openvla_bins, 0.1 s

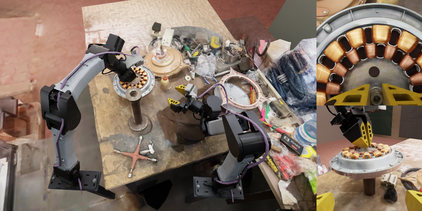R 70 -50 843, -85 -48 21, 52 -74 42, 67. L -121 -140 894, 45 21 87, 51 73 -44, 11. Camera 874, 2 -50 -87

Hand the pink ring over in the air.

128 128 128 128 128 128 183 128 130 131 126 127 128 0
